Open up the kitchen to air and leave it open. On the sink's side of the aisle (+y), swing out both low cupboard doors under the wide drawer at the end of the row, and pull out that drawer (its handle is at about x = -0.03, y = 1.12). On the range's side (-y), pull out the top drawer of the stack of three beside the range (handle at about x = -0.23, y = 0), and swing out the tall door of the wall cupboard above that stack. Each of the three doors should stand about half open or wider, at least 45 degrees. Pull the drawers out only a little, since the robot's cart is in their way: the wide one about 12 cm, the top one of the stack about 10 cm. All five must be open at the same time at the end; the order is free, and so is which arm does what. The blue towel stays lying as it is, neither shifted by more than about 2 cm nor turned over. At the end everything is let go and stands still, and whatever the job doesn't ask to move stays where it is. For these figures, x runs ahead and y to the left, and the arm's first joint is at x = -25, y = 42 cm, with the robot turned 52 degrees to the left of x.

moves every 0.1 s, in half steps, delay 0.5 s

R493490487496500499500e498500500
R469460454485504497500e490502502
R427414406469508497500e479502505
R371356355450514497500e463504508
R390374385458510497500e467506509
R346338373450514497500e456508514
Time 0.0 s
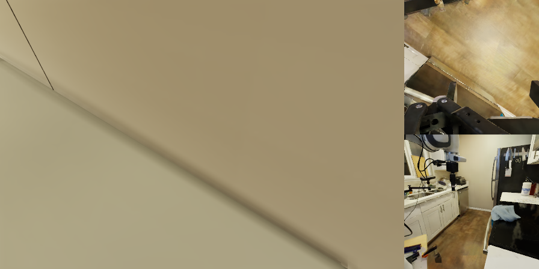C542 R511717466507599507600492502088e450649568

R289300363436520500500e447512518
R326338394449516501500e456510512
R260306398442522505500e446514516
R334368439460514505500e461510509
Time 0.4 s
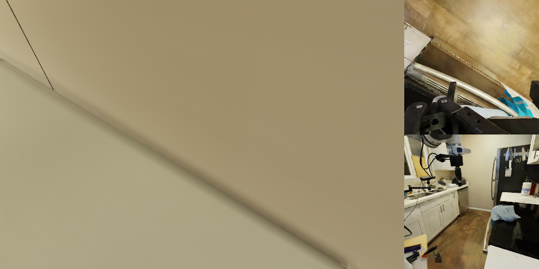C542 R498703449508599488600491497088e448649569

R254330437449524511500e449514510
R323378460465516508500e462510504
R229340471454528514500e448516508
R304386485468518511500e460512505
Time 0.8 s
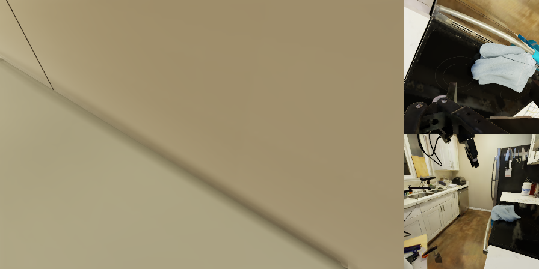C542 R472681433506593463599490490088e442650570

R216360507459530518500e446518508
R302402512473520514500e460514505
R224384540466530520500e448520508
R309420533477520515500e460516505
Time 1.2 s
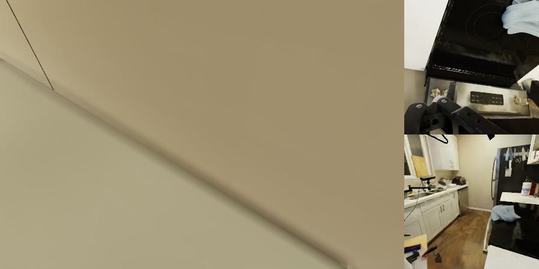C542 R435657423495580440597490478088e436653573

R245410562474528520500e452520507
R215416589475534524500e446524508
R279436573482526520500e456520504
R287448585486524520500e454522506
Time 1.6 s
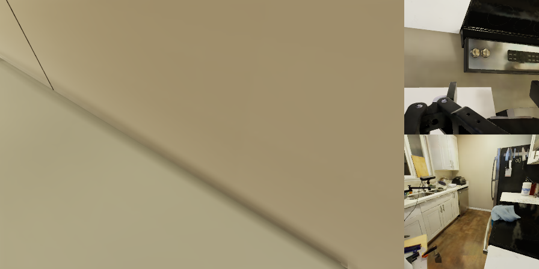C542 R397640426479567429593492464088e430655575

R325460577490520519500e460520503
R360466560491516516500e467514499
R415476533494508512500e476510495
R463482508498502509500
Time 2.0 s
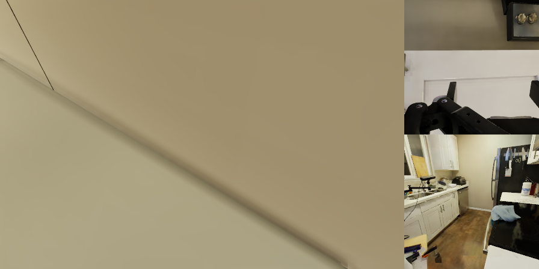C542 R356629438459555427585495448088e425658577

R490484494499498506500
R497484488501498506500
R496486491
R494486493
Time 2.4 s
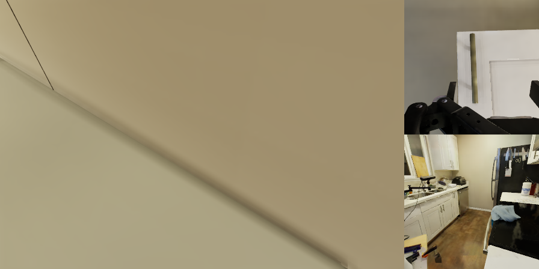C542 R333626449448549430580498439088e421660579

R493490495
R493494497
R496498499
hold
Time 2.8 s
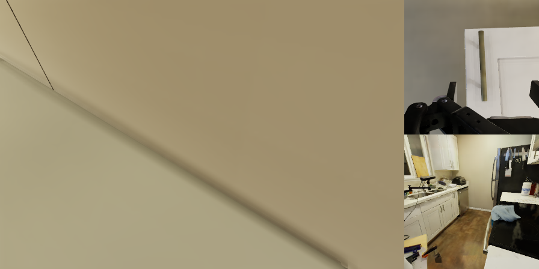C542 R333625449448548430580498440088e420660579

hold
hold
hold
hold
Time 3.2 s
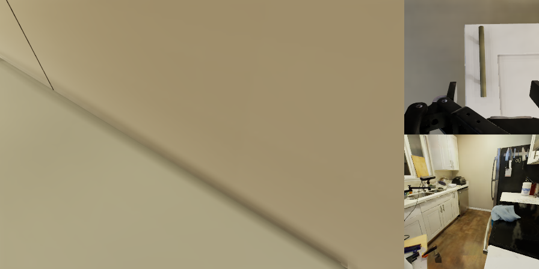C542 R332623449447547429580500440088e419660578

hold
hold
R492508492500500500460
R483514479500500500460
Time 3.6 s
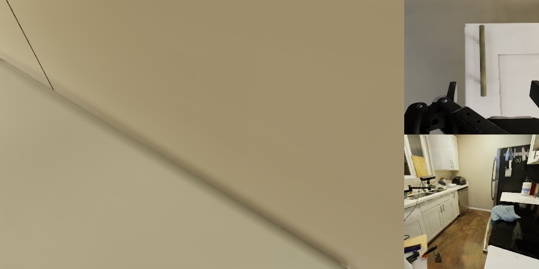C542 R332623448447547429580500440088e419660577

R471526455498502500460
R463532435498502500470
R461532429496502501480
R456532424496504501491
R452530425494508501500
R454526431494510501500
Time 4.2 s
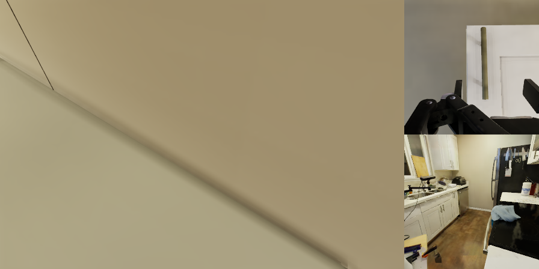C542 R330626447447548430580500439065e419660576

R450528431494514501500
R448528432494516501500
R460516452494514501500
R469510464494512501500
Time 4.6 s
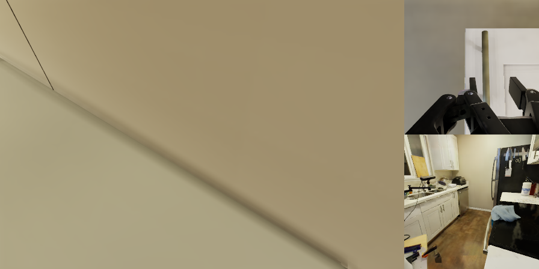C542 R324633437446548431579501439045e416659569

R476502477494510499500
R480500484494508499500
R483500487494506499500
R490500492494504499460
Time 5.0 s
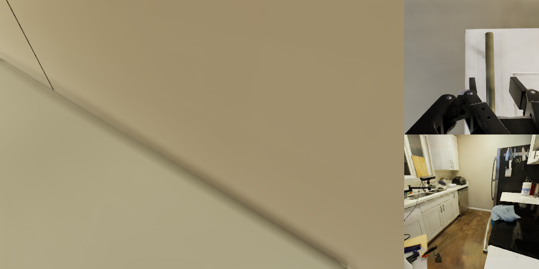C542 R317639427442548433576502435045e415657560

R492500494493504497460
R495500495493504497460
R495500495493502497468
R497500495493502497478
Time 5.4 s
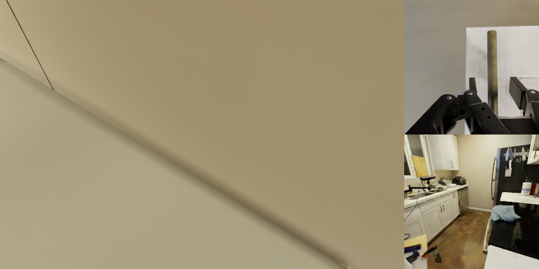C542 R314639424440547435574503433045e415657555

R497502497493502497487
R497502497494502499487
R497502497494502499487
R497502497
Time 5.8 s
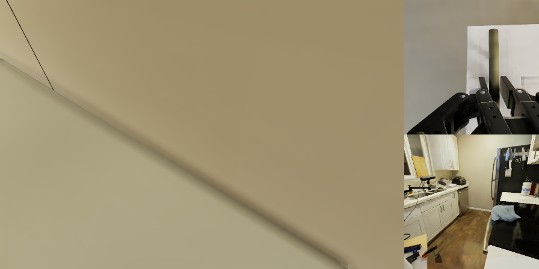C542 R314639424439547436573502432013e415656554

R497502497
R497502497
R497502497
R505502503
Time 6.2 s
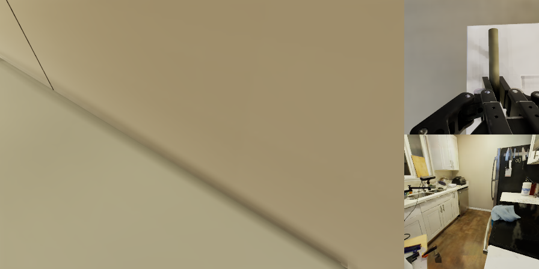C542 R314639424439547436573502432013e415656554

R510502510496504499490
R525502527496508499490
R541502546496512499490
R557502563496516499490
R569502570498520500490
R578502575498520500490
R583502576498522500490
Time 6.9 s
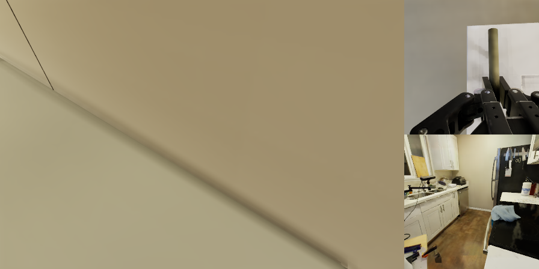C542 R314639425438546436572501431013e417656556

R569502558498516500490
R574502557498514500490
R581502560498514500490
R581502560500514498490
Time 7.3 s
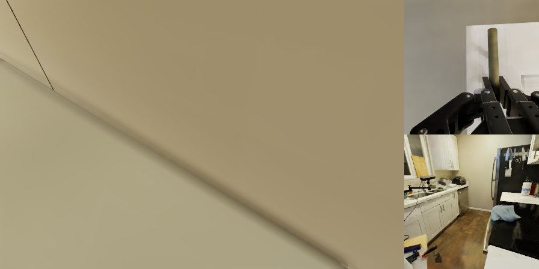C542 R322639433433546442565500424013e424654562

R592502561500516498490
R600502561498518500490
R600502560498516500490
R607502556498518500490
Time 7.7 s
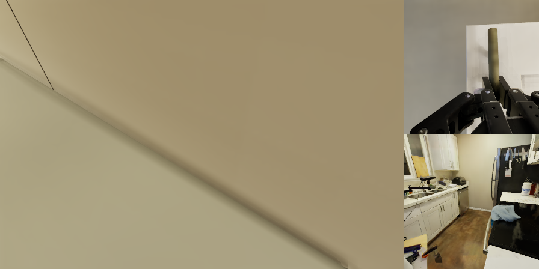C542 R330639440427545450557501418013e432652569

R611502555498518500490
R608502550498516502490
R611502547498516502490
R614502542498516502490
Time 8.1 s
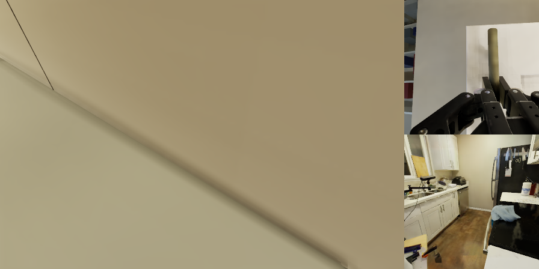C542 R340639448422546458548501412013e438653575

R609502539498516502490
R612502534499516504490
R613502530499516504490
R609502527499514504490
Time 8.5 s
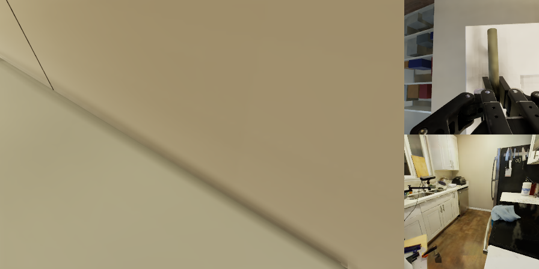C542 R352639454418547467538500407013e443654580

R612502522501512504490
R613502518501512504490
R610502514500510502490
R611502512500510502490
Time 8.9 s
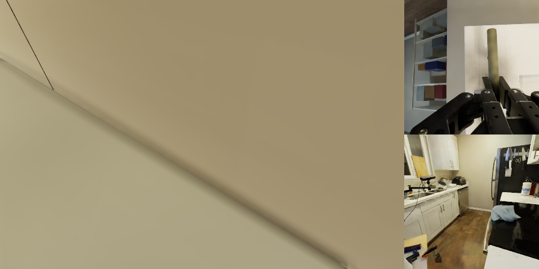C542 R365639459415547476528500404013e448654583

R612502507500510502490
R605504503500510502490
R595504501502510502490
R582504498502510500490
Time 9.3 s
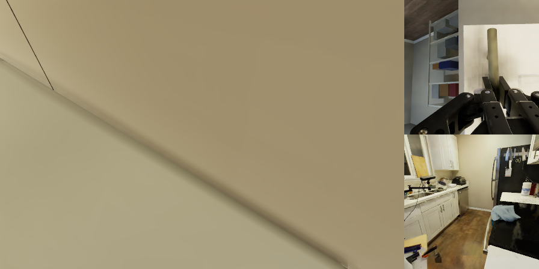C542 R379639462413546483519500402013e452655583

R563504498502508500490
R547504498503508497490
R536502498502504502523
R531500499503502503523
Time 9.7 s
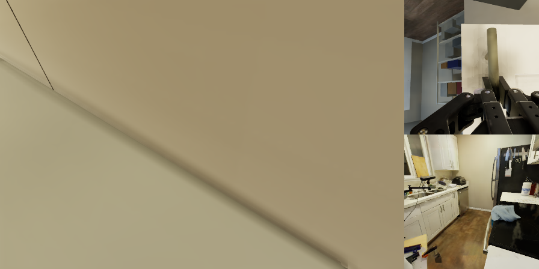C542 R394639463411545487514499401013e454654583

R542494503501498514523
R547492508500496518514
R546494512501496522500
R537502516502498520500
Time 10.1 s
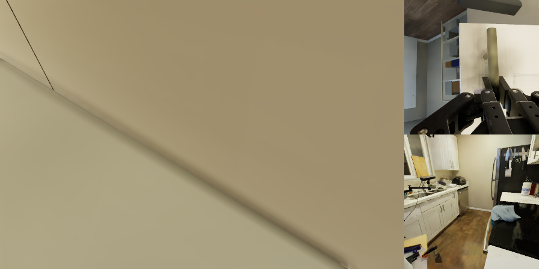C542 R401639463411544490511499401013e456654581

R529508520502498518500
R523512521502498516500
R521514520502498516500
R523514519501498514500
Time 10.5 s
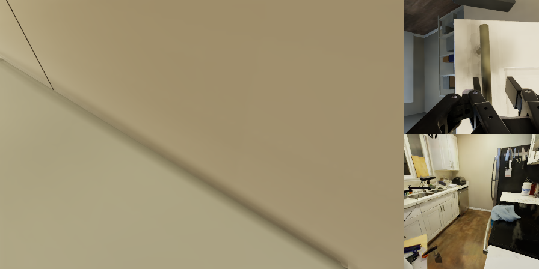C542 R407635462409539486514498401036e457654581

R522516516501498514500
R524516515503498514500
R519516512503498512500
R513516511502498510500
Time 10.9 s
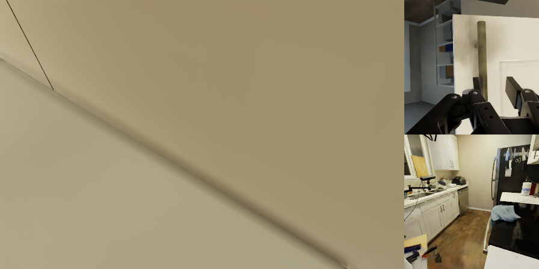C542 R411634463407532484516498401036e458655583

R507516511501500506500
R504518509
R504518509
R504518509
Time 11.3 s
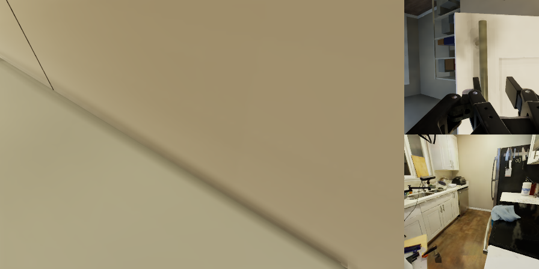C542 R414633463405528483517499401036e459656585

R504516507
R502510508
R497504507
R497500505
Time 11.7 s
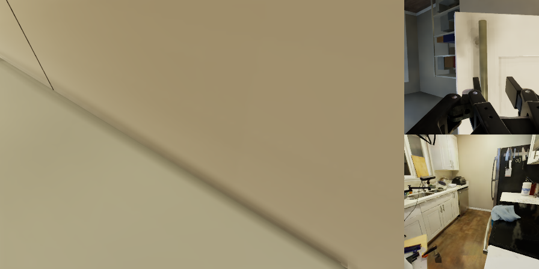C542 R414634464405527483517499402036e459656586

R496498501
hold
hold
hold
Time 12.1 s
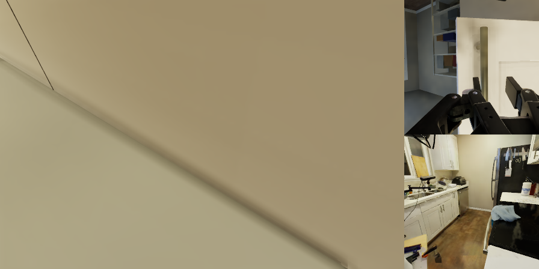C542 R415636465405526483518500402036e460657587

hold
hold
hold
hold
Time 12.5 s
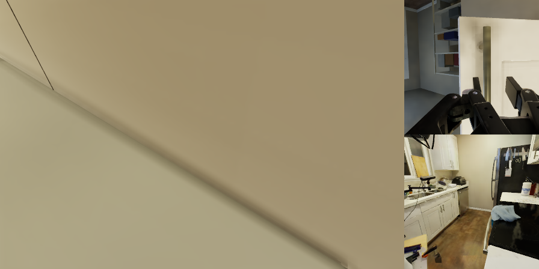C542 R414636465405525483517500401036e460657588

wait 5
R504514483509498502500e502494489
R507560441529492510500e507484468
R511634387560484519500e516470435
R511732340593476528500e524456396
R502698374576482526500e521464411
R496766374595476530500e521462385
R494838393618464531500e514466363
R496770429596470524500e510478397
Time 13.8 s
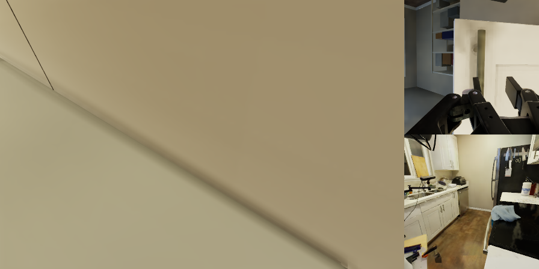C542 R416641459405525482521510403036e461655583

R496840466613462520500e502482372
R498726492579472513500e500490418
R505798532603460510500e493496397
R504708534574470508500e495498431
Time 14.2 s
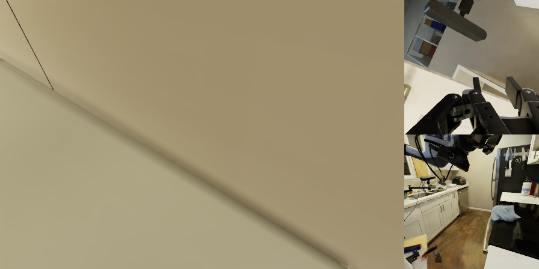C542 R417681437405523480530556423036e463650567

R513778583597460501500e487504405
R510694570568470501500e489504435
R520740616587462495500e483510416
R529746653592458489500e477514409
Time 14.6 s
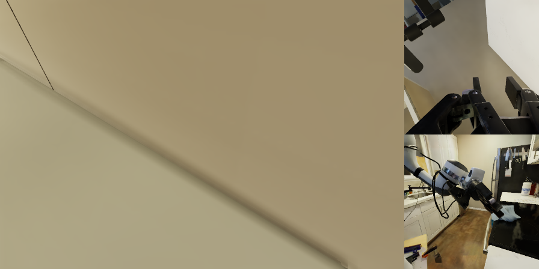C542 R417726432407529478535587465036e463647549

R522686626572466492500e483512432
R524658632564470492500e484514438
R520602598546476494500e489510459
R514560562530480495500e494506481
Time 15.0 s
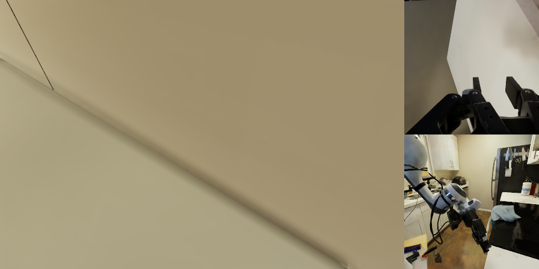C542 R419763443411540478539591508036e461648536

R504524534514486499500
R497502513506490501500
R494494508503492503500
R493492506501494504500
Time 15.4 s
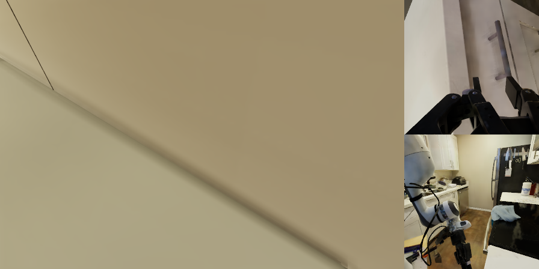C542 R423790461417552483542580543036e459650525

R493492506501494504500
R493492506498494502500
R493492506
R495490503
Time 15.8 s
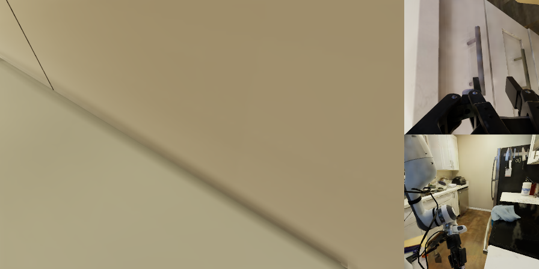C542 R425796466419556485542575552036e458651522

R498490500
R500492500
R502494500
hold
